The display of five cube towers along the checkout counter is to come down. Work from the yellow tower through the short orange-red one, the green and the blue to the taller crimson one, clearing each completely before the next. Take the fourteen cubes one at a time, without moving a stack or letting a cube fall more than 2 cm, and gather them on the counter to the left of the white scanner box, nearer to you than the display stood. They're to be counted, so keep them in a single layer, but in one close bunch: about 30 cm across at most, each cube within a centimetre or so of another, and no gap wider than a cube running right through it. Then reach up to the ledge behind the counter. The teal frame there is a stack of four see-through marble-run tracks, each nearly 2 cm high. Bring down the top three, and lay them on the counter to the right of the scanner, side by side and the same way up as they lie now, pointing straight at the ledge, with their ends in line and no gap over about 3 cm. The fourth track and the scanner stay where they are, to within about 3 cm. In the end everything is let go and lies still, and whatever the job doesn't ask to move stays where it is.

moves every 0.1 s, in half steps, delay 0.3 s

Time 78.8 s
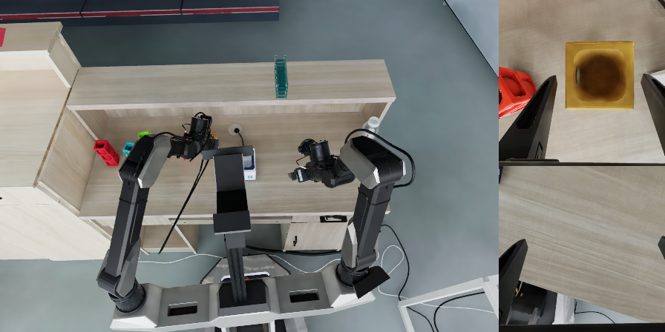C561 R546745383477582552595506531106 L459751420515576563597500477065

L500498504500502500465
L500498504502502500478
L500498502502502500487
L500498502500500498487
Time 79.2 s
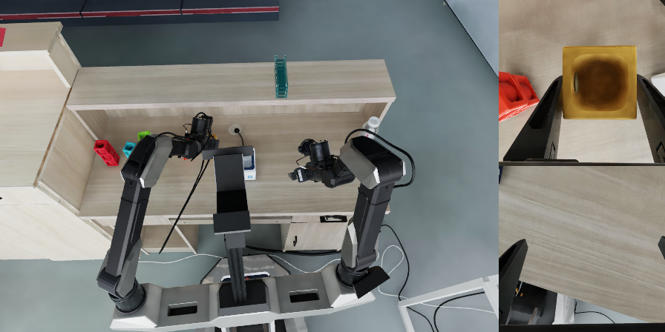C561 R546745383477582552595506531106 L459752421515577562597500476048

L500498500500500500487
hold
hold
hold
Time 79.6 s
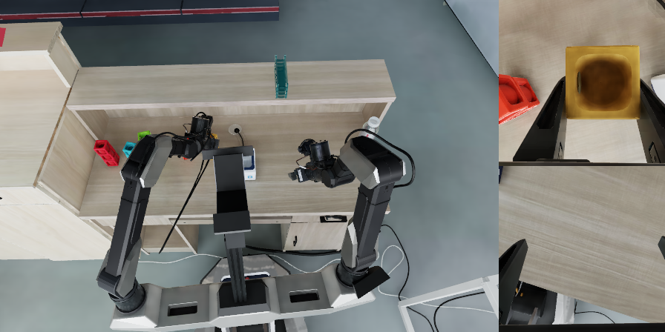C561 R546745383477582552595506531106 L459752422516576562597500476044

L498480500
L494462498
L469458486502496498490
L446462478504494498490
L446480474
L444494472498494500490
